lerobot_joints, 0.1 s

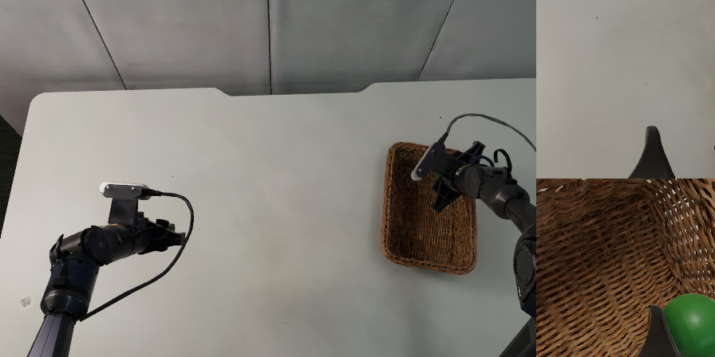R joints -4 111 -63 -1 15 -60, 446 -344 84, 49 -5 -87, 71 -56 43, 44. L joints 2 72 -44 -24 40 24, 294 259 202, 44 -24 -86, -17 -97 18, 42. Camera 4 50 1036, 42 0 -91, -2 -100 -1
{"right_j1.pos": -4.4, "right_j2.pos": 110.8, "right_j3.pos": -62.5, "right_j4.pos": -0.6, "right_j5.pos": 14.8, "right_j6.pos": -60.3, "right_grip.pos": 44, "left_j1.pos": 2.3, "left_j2.pos": 71.8, "left_j3.pos": -43.6, "left_j4.pos": -24.3, "left_j5.pos": 40.4, "left_j6.pos": 24.5, "left_grip.pos": 42}

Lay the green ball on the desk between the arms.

{"right_j1.pos": -4.3, "right_j2.pos": 109.8, "right_j3.pos": -62.3, "right_j4.pos": -0.5, "right_j5.pos": 15.2, "right_j6.pos": -60.2, "right_grip.pos": 28, "left_j1.pos": 2.3, "left_j2.pos": 71.8, "left_j3.pos": -43.6, "left_j4.pos": -24.3, "left_j5.pos": 40.4, "left_j6.pos": 24.5, "left_grip.pos": 43}
